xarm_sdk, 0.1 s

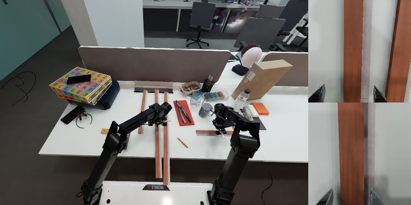R 375 -437 20, -2 -31 -95, -100 1 1, 38. L 403 -10 57, 30 2 -95, 3 -100 -1, 47. Camera -59 14 813, 66 0 -76, 2 -100 2
right.set_servo_cartesian([375.1, -436.8, 20.4, 179.2, -18.3, -90.3])
right.set_gripper_position(370)
left.set_servo_cartesian([403.2, -9.9, 57.4, -179.4, -17.5, 1.4])
left.set_gripper_position(458)

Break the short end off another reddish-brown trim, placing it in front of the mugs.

right.set_servo_cartesian([374.1, -436.5, 22.0, 179.0, -18.1, -90.4])
right.set_gripper_position(376)
left.set_servo_cartesian([403.1, -9.9, 57.3, -179.3, -17.5, 1.3])
left.set_gripper_position(468)
